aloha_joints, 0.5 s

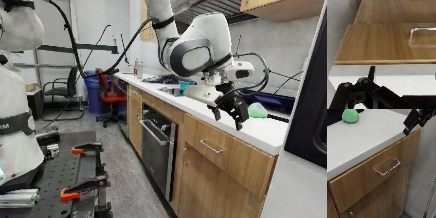R joints -29 22 20 -132 -2 179 -14, 623 -79 23, 43 4 -90, -7 100 1, 88. Camera 214 -469 213, 37 89 -28, 93 -37 6
[-0.512, 0.390, 0.354, -2.309, -0.042, 3.116, -0.239, 1.00]

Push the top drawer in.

[-0.521, 0.360, 0.367, -2.342, -0.037, 3.109, -0.247, 1.00]
